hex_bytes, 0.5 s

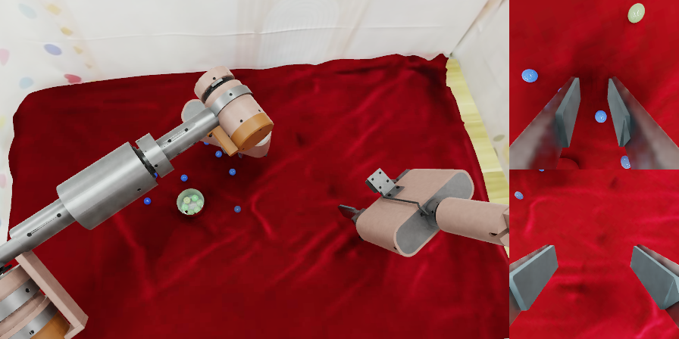R 195 582 184, -31 87 39, 77 -1 64, 67. L -27 658 311, 5 99 16, 95 0 -31, 24. Camera 695, 2 93 38, 100 -2 0

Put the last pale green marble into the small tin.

80080080080080080021CAEC9758597DFACC86DADC
